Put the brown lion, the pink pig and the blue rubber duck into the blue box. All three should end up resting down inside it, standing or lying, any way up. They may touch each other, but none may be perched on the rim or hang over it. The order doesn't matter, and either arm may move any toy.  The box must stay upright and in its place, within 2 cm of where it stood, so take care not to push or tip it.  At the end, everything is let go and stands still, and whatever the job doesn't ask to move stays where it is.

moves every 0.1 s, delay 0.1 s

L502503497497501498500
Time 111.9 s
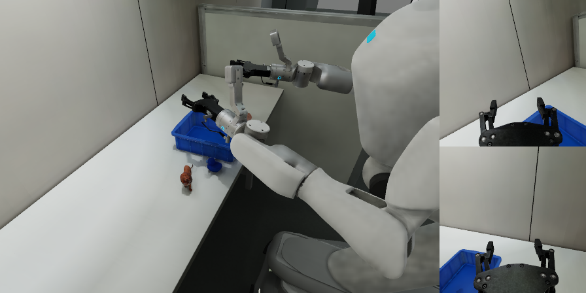C538 R507585479401493509510493599071e651597459 L478589430437494578575519563071e570595316

L503507495493503496500
L507513490487506493500
L509517485482508491500
L511516482480510490500
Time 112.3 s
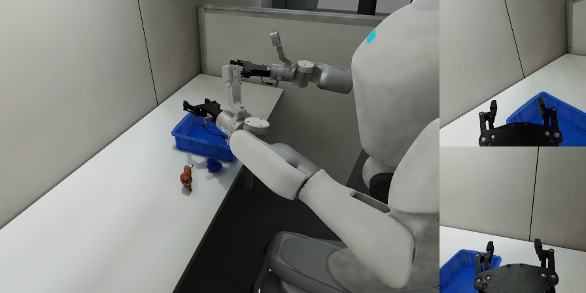C538 R507585479401493509510493599071e651597459 L481596426444515581582521553071e567592310

L511517481478510489500
L510517481478510490500
L511517482478511490500
L511518481478510489500
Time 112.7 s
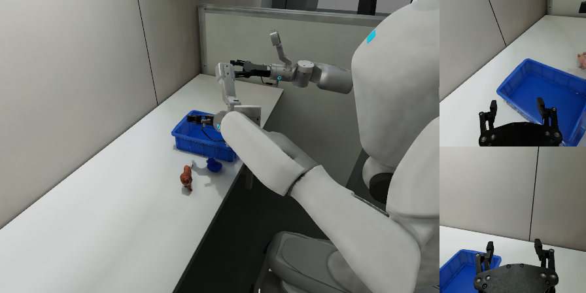C538 R507585479401493509510493599071e651597459 L486605418462550578592520533071e557583303

L509518481478510489500
L509519481477510488500
L508519480477510489500
L508517482479509490500
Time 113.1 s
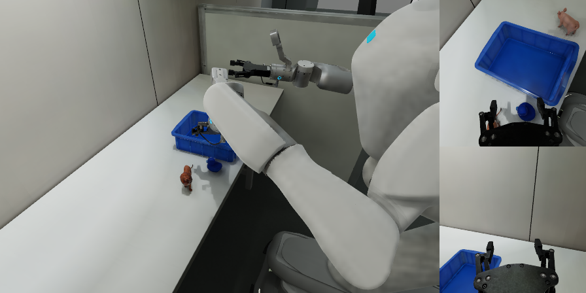C538 R507585479401493509510493599071e651597459 L491614410484578560599510513071e544572304

L507518482480508490500
L505513487485507493500
L502508491490504495500
L501503496495502497500
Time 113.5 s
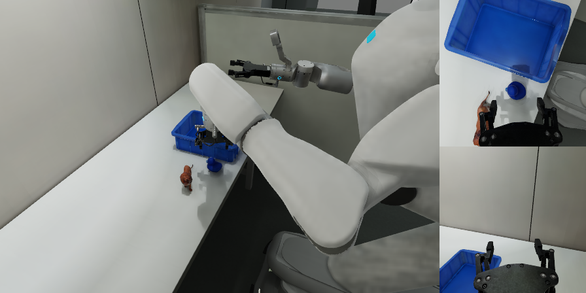C538 R507585479401493509510493599071e651597459 L494620404499591542600500502071e535564307

hold
hold
hold
hold
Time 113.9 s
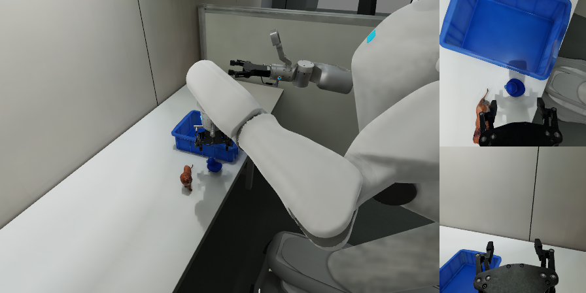C538 R507585479401493509510493599071e651597459 L494620404500591541600500502071e534562309

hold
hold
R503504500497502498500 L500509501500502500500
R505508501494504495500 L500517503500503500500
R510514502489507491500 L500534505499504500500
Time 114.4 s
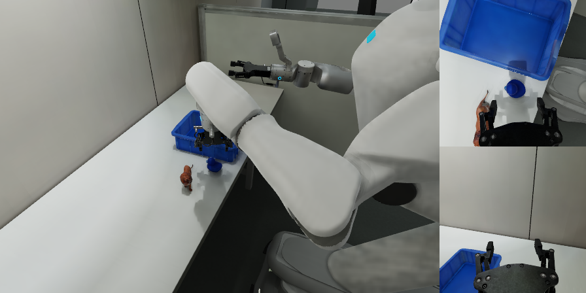C538 R508587479401497512512497599071e652598456 L494623405501591541600500499071e534563310

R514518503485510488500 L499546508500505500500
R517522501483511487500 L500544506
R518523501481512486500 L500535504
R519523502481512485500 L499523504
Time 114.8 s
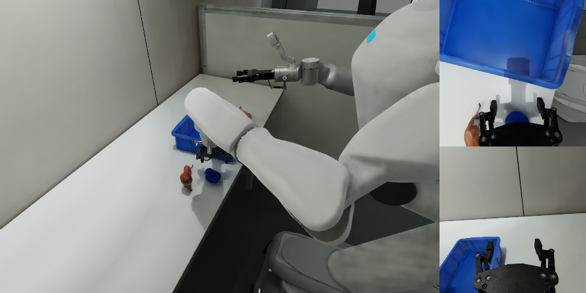C538 R514598480406522526530517594071e652600447 L494638408503591541600500494071e535568314

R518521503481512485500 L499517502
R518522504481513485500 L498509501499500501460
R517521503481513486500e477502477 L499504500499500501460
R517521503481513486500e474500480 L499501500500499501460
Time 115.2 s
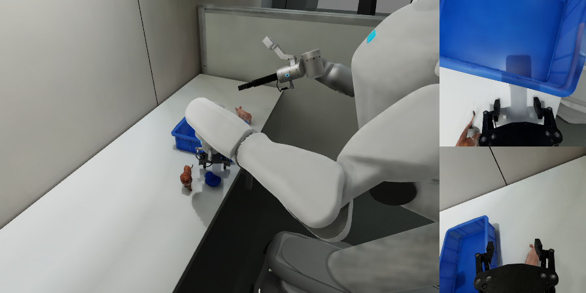C538 R522609480420551531552533579071e644601434 L494643409503591540600499493040e536569316

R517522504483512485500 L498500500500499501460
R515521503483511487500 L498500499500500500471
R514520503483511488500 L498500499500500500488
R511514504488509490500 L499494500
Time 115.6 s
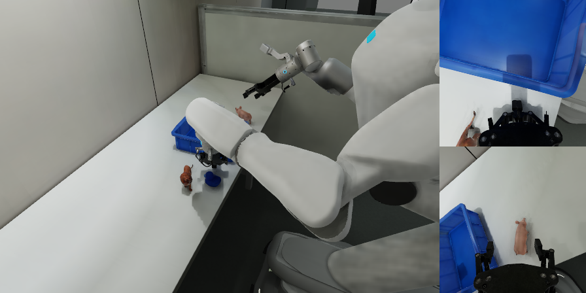C538 R530618481438574526571538559071e634600427 L494643408502591540600500494000e536569316

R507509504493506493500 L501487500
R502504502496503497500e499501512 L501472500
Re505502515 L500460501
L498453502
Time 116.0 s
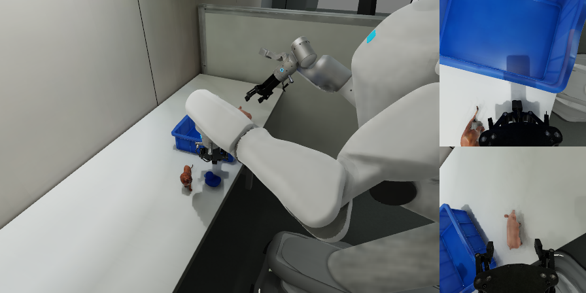C538 R532620482444579524576538553071e631600431 L494633408503592540600499494000e534566315

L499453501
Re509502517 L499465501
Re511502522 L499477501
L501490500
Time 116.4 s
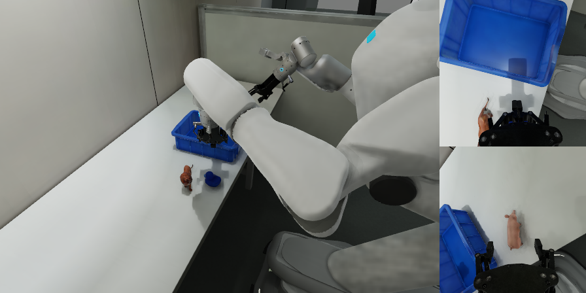C538 R531620482444579524576537553071e632601435 L494619408502591540600500494000e532561313

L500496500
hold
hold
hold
